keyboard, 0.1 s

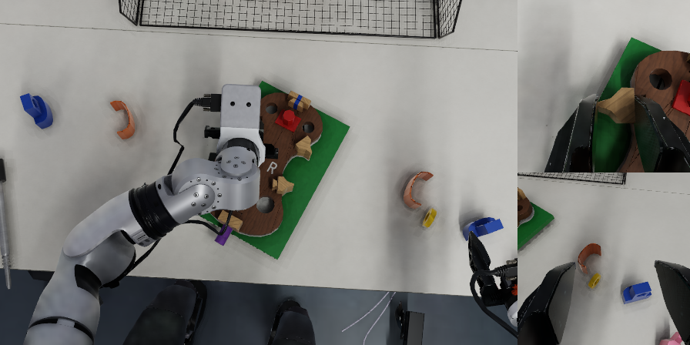R 287 653 75, -11 50 86, 99 0 13, 59. L -20 759 257, 4 71 70, 100 0 -5, 23. Camera 823, 0 97 23, 100 0 0

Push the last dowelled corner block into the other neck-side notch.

L> d2 x12
